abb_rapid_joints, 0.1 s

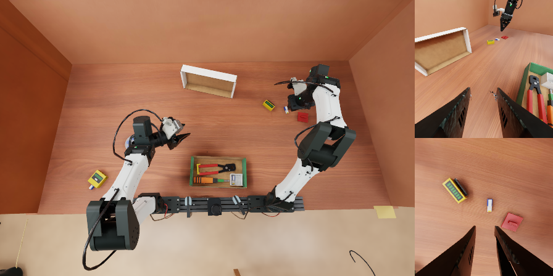R joints -17 122 104 -63 -3 -27, 433 -378 96, 17 0 -98, 16 -99 2, 32. L joints 0 74 34 -4 52 38, 304 119 146, 45 -78 -43, -87 -50 0, 44. Camera 39 25 878, 30 0 -95, -1 -100 0
T_ROB_R: MoveAbsJ [-17.3,122.1,104.5,-62.7,-3.4,-26.7], vmax, fine, tool0;
T_ROB_R: g_MoveTo 31.8;
T_ROB_L: MoveAbsJ [-0.5,74.1,34.0,-3.9,52.1,37.6], vmax, fine, tool0;
T_ROB_L: g_MoveTo 43.7;

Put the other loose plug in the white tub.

T_ROB_R: MoveAbsJ [-18.4,125.5,107.5,-62.4,-5.3,-28.5], vmax, fine, tool0;
T_ROB_R: g_MoveTo 33.0;
